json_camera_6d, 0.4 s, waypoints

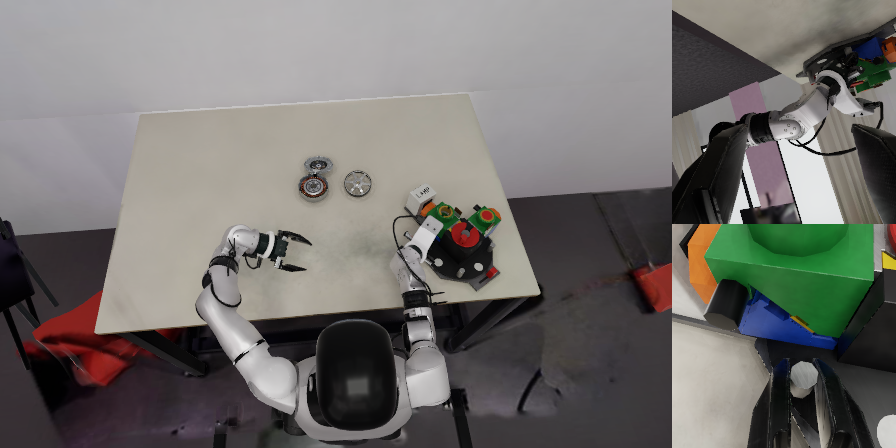R 267 44 1139, 56 -32 76, 76 57 -32, 15. L -77 79 983, 84 29 46, 22 -96 20, 59. Camera 1049, 0 -50 -87
{"right": {"position": [0.267, 0.044, 1.139], "rotation": [0.332, -0.759, -0.561, 0.758, 0.568, -0.321], "gripper": 0.015}, "left": {"position": [-0.077, 0.079, 0.983], "rotation": [-0.499, 0.070, 0.864, 0.216, -0.956, 0.201], "gripper": 0.059}}

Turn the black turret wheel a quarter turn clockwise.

{"right": {"position": [0.266, 0.038, 1.141], "rotation": [0.341, -0.746, -0.572, 0.728, 0.595, -0.342], "gripper": 0.011}, "left": {"position": [-0.077, 0.079, 0.983], "rotation": [-0.498, 0.071, 0.864, 0.211, -0.957, 0.200], "gripper": 0.060}}
